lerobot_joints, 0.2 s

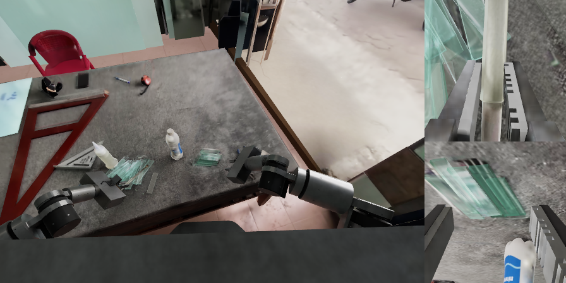R joints 125 -91 20 72 19 -56 11, 439 -102 124, 38 39 -84, -83 55 -12, 34. L joints -74 -64 132 -114 4 54 -7, 375 346 95, 46 -27 -84, -66 -74 -12, 11. Torso joints 17. Base. Camera 84 -4 849, 55 -3 -83, -3 -100 2
{"right_j1.pos": 124.6, "right_j2.pos": -91.2, "right_j3.pos": 19.6, "right_j4.pos": 71.6, "right_j5.pos": 19.5, "right_j6.pos": -55.5, "right_j7.pos": 10.5, "right_grip.pos": 44, "left_j1.pos": -73.9, "left_j2.pos": -64.4, "left_j3.pos": 132.2, "left_j4.pos": -113.8, "left_j5.pos": 4.0, "left_j6.pos": 54.0, "left_j7.pos": -7.4, "left_grip.pos": 14, "t1.pos": 16.7, "forward.pos": 0.0, "left.pos": 0.0, "turn_left.pos": 0.0}

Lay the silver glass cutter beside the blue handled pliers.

{"right_j1.pos": 125.8, "right_j2.pos": -91.6, "right_j3.pos": 18.9, "right_j4.pos": 71.9, "right_j5.pos": 23.2, "right_j6.pos": -55.3, "right_j7.pos": 3.1, "right_grip.pos": 43, "left_j1.pos": -83.1, "left_j2.pos": -63.3, "left_j3.pos": 140.1, "left_j4.pos": -109.6, "left_j5.pos": -2.6, "left_j6.pos": 53.4, "left_j7.pos": 0.2, "left_grip.pos": 0, "t1.pos": 16.7, "forward.pos": 0.0, "left.pos": 0.0, "turn_left.pos": 0.0}
